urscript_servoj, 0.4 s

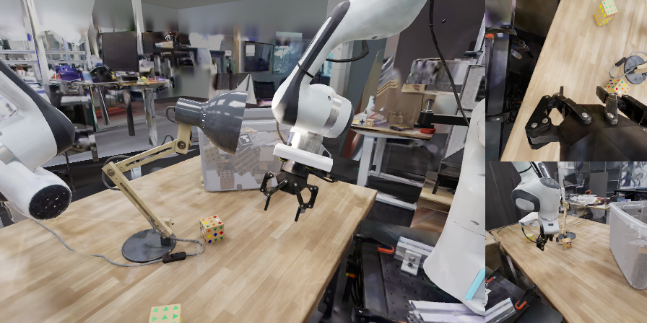R joints -9 3 -1 -155 59 152 20, 404 -29 122, 17 37 -91, 98 5 20, 79. Camera 283 589 505, 32 -88 -35, -94 -35 1
servoj([-0.1569, 0.0559, -0.0148, -2.7006, 1.0216, 2.6598, 0.3414])
rq_move(27)

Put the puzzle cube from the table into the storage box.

servoj([-0.2866, 0.2633, -0.0645, -2.5074, 1.2817, 2.4033, 0.2131])
rq_move(18)
